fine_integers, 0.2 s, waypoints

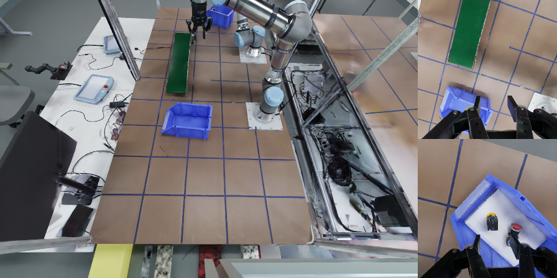R 378 -971 203, -1 1 -100, -96 -30 0, 54. L 487 177 466, 0 0 -100, -95 -32 0, 50. Camera 446 1133 1019, -3 -48 -88, -100 -1 4
37834,-97123,20283,-25278,18636,118,5385,48711,17654,46634,-25485,18306,28,5038

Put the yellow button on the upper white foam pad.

37722,-97153,20565,-25283,18732,60,5433,48738,17638,46638,-25477,18328,-44,5089
